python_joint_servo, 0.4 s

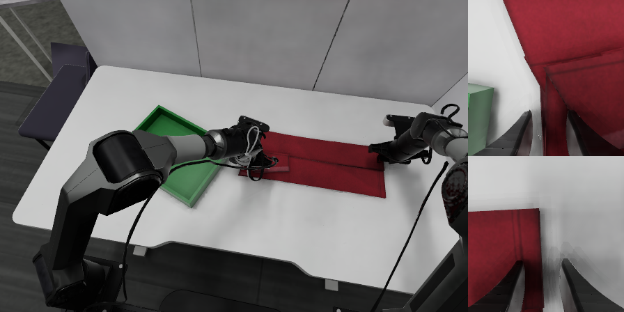R joints -9 127 -88 -2 44 -10, 457 -393 21, 19 -5 -98, 0 -100 5, 26. L joints -45 129 -89 19 43 -45, 375 11 27, 30 0 -95, -20 -98 -6, 26. Camera 18 -21 708, 47 9 -88, 18 -98 0
right.servo_j([-0.162, 2.225, -1.536, -0.043, 0.762, -0.173])
right.gripper.move(0.026)
left.servo_j([-0.787, 2.246, -1.558, 0.338, 0.758, -0.783])
left.gripper.move(0.026)

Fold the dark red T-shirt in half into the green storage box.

right.servo_j([-0.163, 2.231, -1.534, -0.038, 0.776, -0.180])
left.servo_j([-0.786, 2.254, -1.559, 0.333, 0.775, -0.778])
